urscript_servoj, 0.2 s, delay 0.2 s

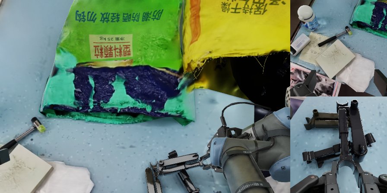R joints -111 -92 -132 -57 128 -111, 341 -307 104, 8 64 -77, 100 -9 2, 28. L joints -46 -53 -111 -84 69 41, 378 267 435, 50 0 -86, -2 -100 -1, 87. Camera -9 -7 1196, 50 -14 -85, -27 -96 0
servoj([-1.9408, -1.6089, -2.3065, -1.0003, 2.2398, -1.9393]) # right
rq_move(172) # right
servoj([-0.7985, -0.9244, -1.9314, -1.4585, 1.2115, 0.7123]) # left
rq_move(1) # left

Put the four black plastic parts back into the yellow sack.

servoj([-2.0303, -1.5810, -2.2652, -0.6616, 2.1435, -1.2224]) # right
rq_move(255) # right
